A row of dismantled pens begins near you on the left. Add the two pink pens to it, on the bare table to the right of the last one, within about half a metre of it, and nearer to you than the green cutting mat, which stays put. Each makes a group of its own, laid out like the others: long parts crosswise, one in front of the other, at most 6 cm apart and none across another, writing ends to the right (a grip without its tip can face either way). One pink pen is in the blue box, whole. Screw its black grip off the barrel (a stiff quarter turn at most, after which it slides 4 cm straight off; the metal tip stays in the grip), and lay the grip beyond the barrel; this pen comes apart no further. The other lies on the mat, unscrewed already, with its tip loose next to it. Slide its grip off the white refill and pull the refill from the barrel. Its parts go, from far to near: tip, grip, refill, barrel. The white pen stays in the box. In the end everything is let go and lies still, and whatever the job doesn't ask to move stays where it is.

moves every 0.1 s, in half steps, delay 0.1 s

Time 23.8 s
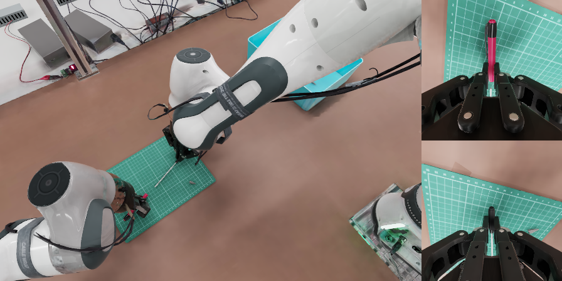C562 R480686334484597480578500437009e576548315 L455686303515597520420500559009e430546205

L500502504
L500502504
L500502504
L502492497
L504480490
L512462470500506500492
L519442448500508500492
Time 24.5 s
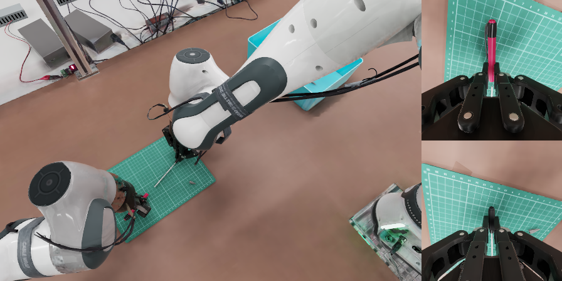C562 R480687334484597480578500437009e575548315 L455685303516597521420500560009e430545204

L525438421500512500492
L526442396497516501492
L516454401497514501492
L515468395497514501492
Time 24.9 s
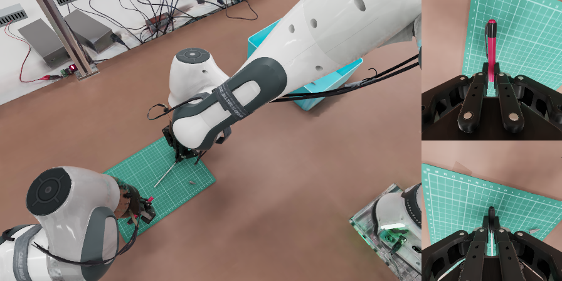C562 R480687334484597480578500437009e575548315 L461679297517596521423500564009e430540199

L517478392497516501492
L523486386499516502492
L526486381499518502492
L529486381500518500492
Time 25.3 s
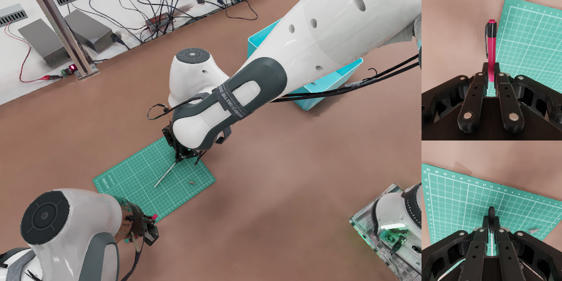C562 R480687334484597480578500437009e575548315 L465677285518597518428500569009e430535193

L527482380500518500492
L514482407502514501491
L513480406502514501491
L514482404502516501491
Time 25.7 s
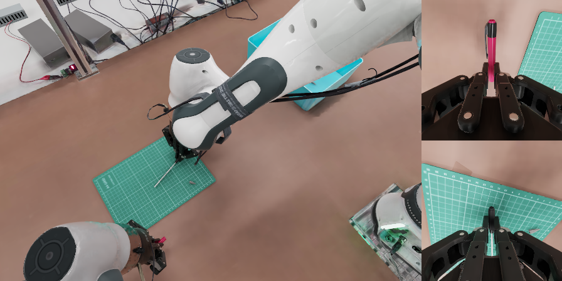C562 R480687334484597480578500437009e575548315 L471677272520597517434501575009e430532187

L515482405502516501491
L518482398502516501491
L520482394502516501491
L517486399502516501491
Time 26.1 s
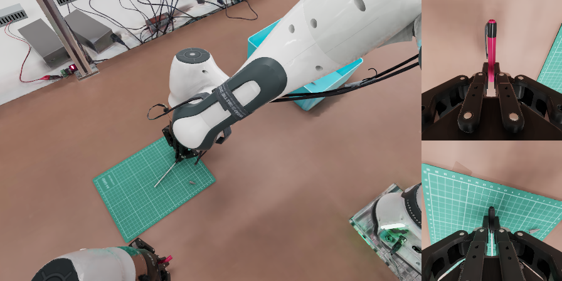C562 R480687334484597480578500437009e575548315 L475677261521597515439501579009e430529183

L513488406501516503491
L504504424501512503491
L498516440502510501491
L493534460502506501491
